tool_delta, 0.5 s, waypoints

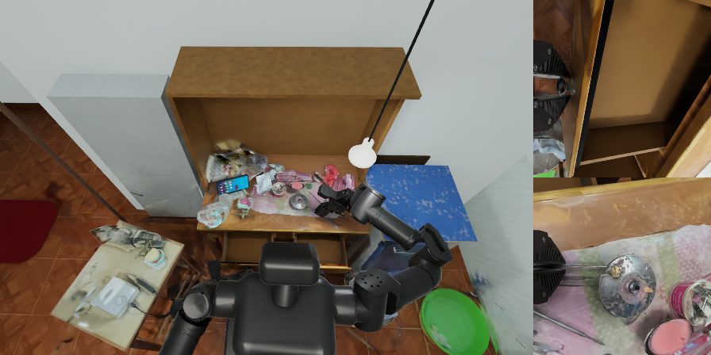R 226 1202 576, -42 89 15, 32 -1 95, 6. L -105 1302 321, 52 71 48, 82 -58 -3, 20. Camera 1230, -1 84 54, 100 2 0

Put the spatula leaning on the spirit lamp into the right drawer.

R517500464500500500494 L500500500500500500486
